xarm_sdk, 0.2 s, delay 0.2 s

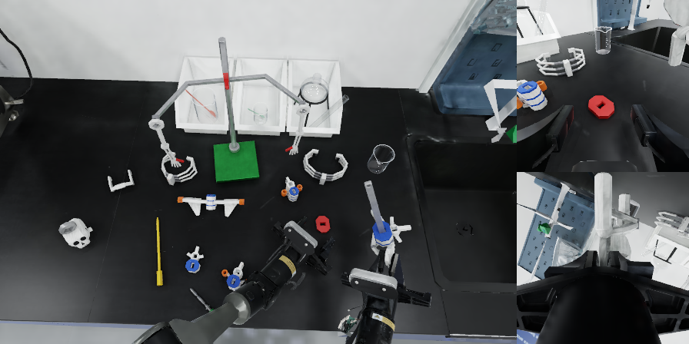R 346 -274 150, 90 -38 -20, 28 86 -42, 8. L 435 -147 37, 71 -62 -33, -66 -75 -1, 66. Camera 170 -13 839, 47 2 -88, 4 -100 0
right.set_servo_cartesian([346.0, -274.0, 150.3, -115.0, 62.4, -135.5])
right.set_gripper_position(69)
left.set_servo_cartesian([435.2, -146.9, 37.1, -178.9, -70.7, -42.2])
left.set_gripper_position(568)

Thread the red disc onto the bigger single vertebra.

right.set_servo_cartesian([346.0, -274.0, 150.3, -114.9, 62.4, -135.5])
right.set_gripper_position(0)
left.set_servo_cartesian([454.3, -159.7, 17.9, -177.7, -69.8, -43.2])
left.set_gripper_position(567)
